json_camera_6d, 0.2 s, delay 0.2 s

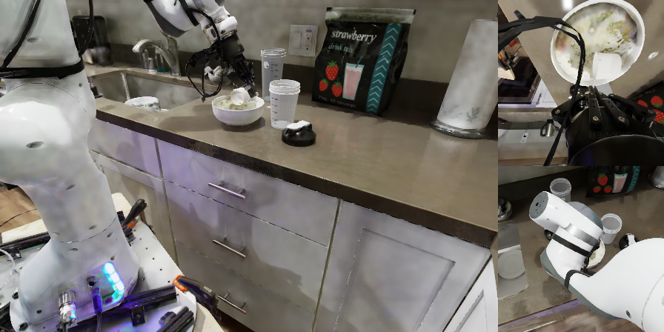R 11 -221 855, 48 85 23, 47 -47 75, 3. Camera 352, 0 -86 -51
{"arm": {"position": [0.011, -0.221, 0.855], "rotation": [-0.746, 0.252, 0.617, 0.466, -0.465, 0.753], "gripper": 0.003}}

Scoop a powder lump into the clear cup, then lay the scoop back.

{"arm": {"position": [0.006, -0.204, 0.829], "rotation": [-0.772, 0.337, 0.539, 0.331, -0.512, 0.793], "gripper": 0.000}}
